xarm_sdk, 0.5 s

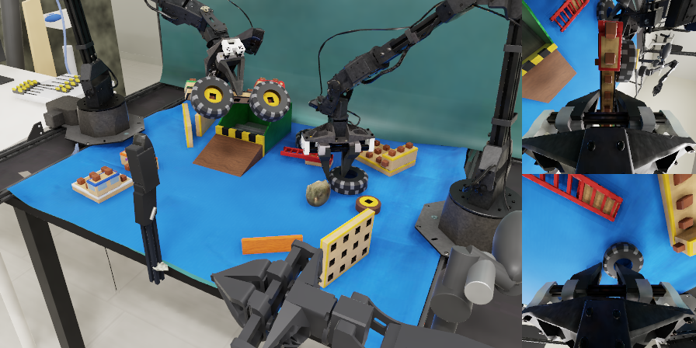R 60 -170 35, -1 -2 -100, 56 -83 1, 24. L 24 60 190, -39 -66 -65, -32 -56 76, 31. Camera -777 -448 546, 75 42 -51, 49 -87 0
right.set_servo_cartesian([59.8, -169.5, 34.5, 179.6, 0.9, 34.0])
right.set_gripper_position(342)
left.set_servo_cartesian([23.9, 60.4, 189.7, 130.3, 0.3, -30.1])
left.set_gripper_position(436)

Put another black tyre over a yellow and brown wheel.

right.set_servo_cartesian([-2.1, -226.2, 102.9, 180.4, 0.4, 38.1])
right.set_gripper_position(0)
left.set_servo_cartesian([23.9, 60.5, 189.6, 130.4, 0.4, -30.1])
left.set_gripper_position(0)
